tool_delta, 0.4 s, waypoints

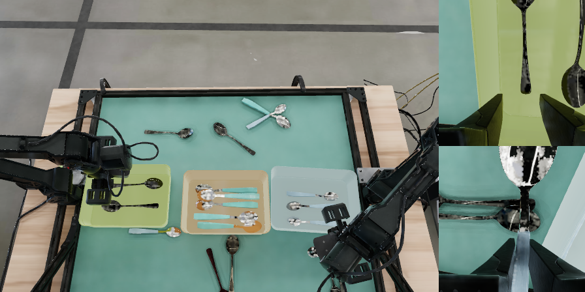R 294 929 129, 0 100 1, -21 -1 98, 10. L -335 914 326, 2 99 12, 0 12 -99, 30. Camera 1016, -2 91 42, 100 2 0

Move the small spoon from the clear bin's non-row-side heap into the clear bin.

R497600458500500536490 L500500500500500500501
